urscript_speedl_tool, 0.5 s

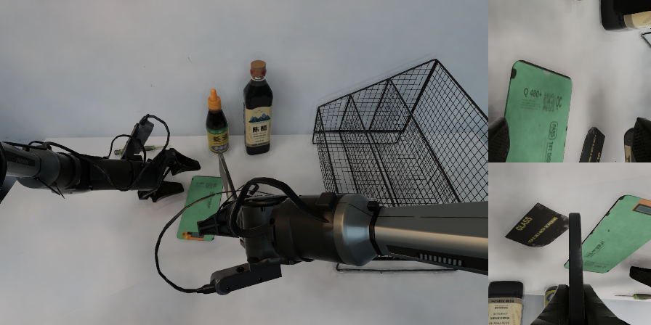R -18 444 296, -19 78 60, -96 -2 -27, 6. L -138 498 433, 73 54 42, 57 -82 6, 73. Camera 556, -1 73 69, 100 2 0

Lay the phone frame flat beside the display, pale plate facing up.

speedl(in_tool([-0.001, 0.000, 0.000, 0.00, 0.00, 0.00]), a=5) # right
rq_move(255) # right
speedl(in_tool([0.017, -0.028, -0.047, -0.01, -0.01, 0.00]), a=5) # left
rq_move(63) # left
